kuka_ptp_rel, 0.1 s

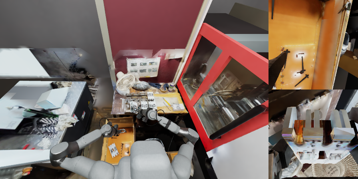R joints -1 52 -34 105 -50 13 -49, 595 39 132, 62 55 -56, -9 76 64, 74. L joints -21 -19 81 -115 -147 24 -32, 383 169 -46, 15 -45 -88, 17 -87 47, 100. Camera -44 63 1164, 67 -2 -74, -3 -100 1

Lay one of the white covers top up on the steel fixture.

R: PTP_REL {A1 3.09, A2 2.54, A3 -1.38, A4 -1.94, A5 0.70, A6 1.73, A7 -5.43}
R: GRIP(33.1)
L: PTP_REL {A1 0.93, A2 -0.61, A3 1.16, A4 -2.86, A5 1.36, A6 -5.83, A7 -4.77}
L: GRIP(99.9)
